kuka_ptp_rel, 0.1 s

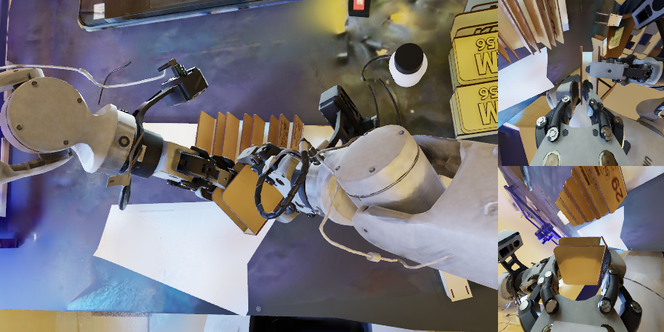R joints 37 -37 -47 -130 117 18 -5, 315 -42 189, 16 68 -71, -65 -47 -60, 80. L joints 143 60 -134 -108 -82 3 -37, 309 -2 211, -23 -64 -73, -10 -73 67, 3. Camera 235 -201 859, 14 25 -96, -1 -97 -26

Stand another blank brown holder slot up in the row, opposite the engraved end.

R: PTP_REL {A1 -0.20, A2 0.07, A3 -0.05, A4 0.07, A5 -0.18, A6 -0.36, A7 0.32}
R: GRIP(111.8)
L: PTP_REL {A1 -0.06, A2 0.01, A3 -0.02, A4 -0.24, A5 0.13, A6 -0.10, A7 0.15}
L: GRIP(0.0)
